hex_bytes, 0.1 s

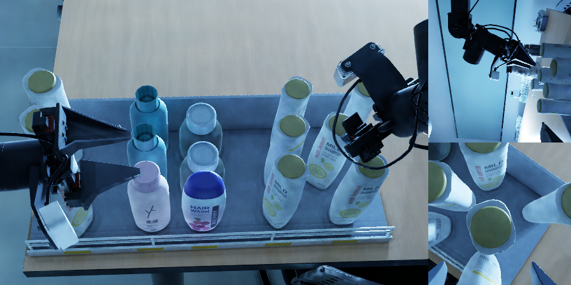R 243 645 426, -25 90 36, 80 -2 60, 62. L -84 554 319, 99 -4 10, 4 100 0, 84. Camera 872, 3 85 52, 100 -4 0

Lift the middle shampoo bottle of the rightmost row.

80F80780E81C7F67CD45E800800800800800800011
